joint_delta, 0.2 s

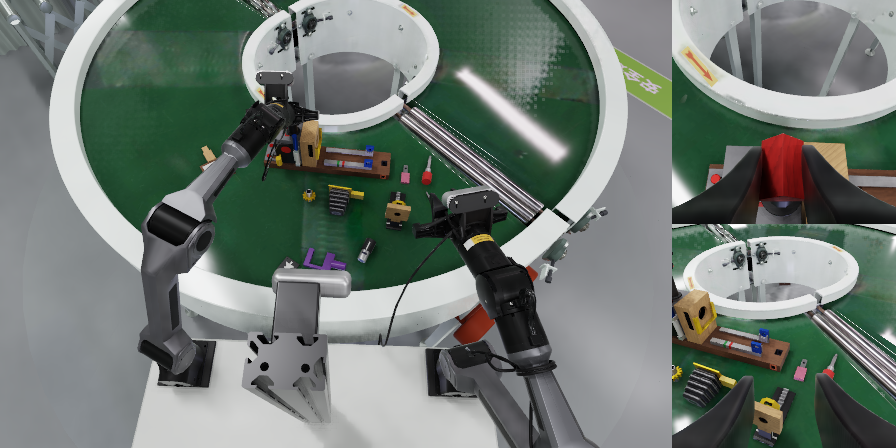R joints 17 42 -42 -2 28 2, 254 -226 291, 90 22 -36, 25 -97 2, 36. L joints -26 118 -109 23 41 -35, 542 95 200, 76 -9 -65, -6 -100 7, 24. Camera -145 -39 921, 47 1 -88, 4 -100 1

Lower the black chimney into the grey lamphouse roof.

R501500501498500502501 L505481533558456479476
